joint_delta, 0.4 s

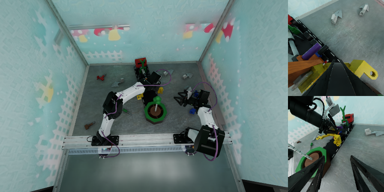R joints -18 63 30 -13 -63 -27, 280 -241 156, 59 74 -33, 70 -67 -25, 60. L joints -47 123 105 -33 -9 -11, 404 -92 121, 53 -35 -77, -54 -84 1, 12. Camera -148 6 953, 48 0 -88, -2 -100 -1

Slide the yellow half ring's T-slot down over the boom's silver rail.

R500500500500500500499 L500502502500500500525
